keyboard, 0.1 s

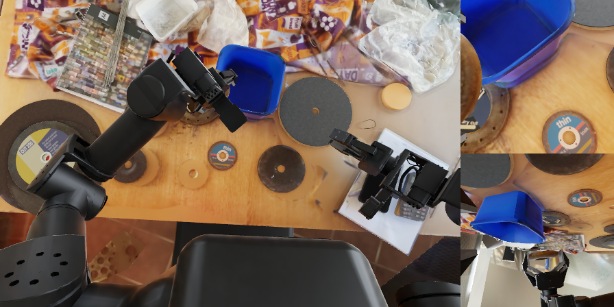R 262 669 153, -76 30 57, -29 -95 11, 40. L -37 715 280, 13 98 17, -76 21 -61, 104. Camera 849, 0 99 17, 100 0 0

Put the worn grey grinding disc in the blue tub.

R> x1 L> d21 w15 x16
